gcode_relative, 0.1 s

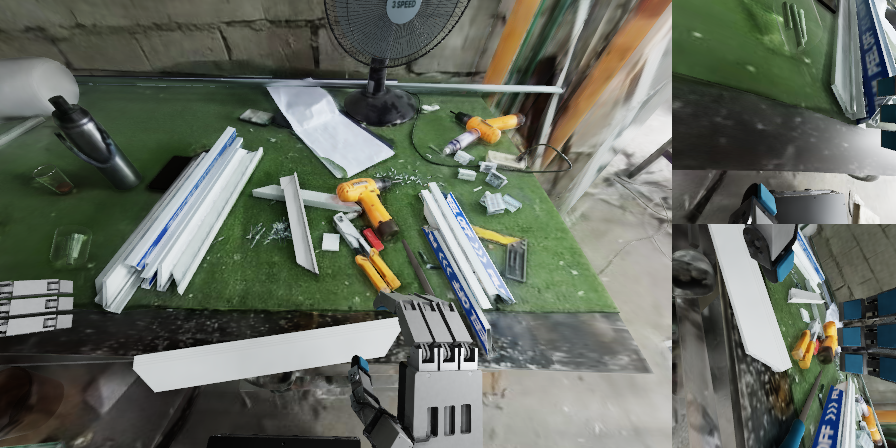R 385 -246 110, 53 36 -77, -76 60 -25, 72, tips -100 -54 143, -121 -143 145, -92 -157 141, -67 -176 139. L 394 481 42, 30 0 -95, 65 -73 21, 144, tips -104 35 147, -157 205 127, -127 221 126, -95 235 127. Camera 290 -193 582, 59 3 -81, 2 -100 -2

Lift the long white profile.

T1 G91 G1 X1.7 Y19.8 Z0.4 A-4.1 B2.3 C4.7 S75.0
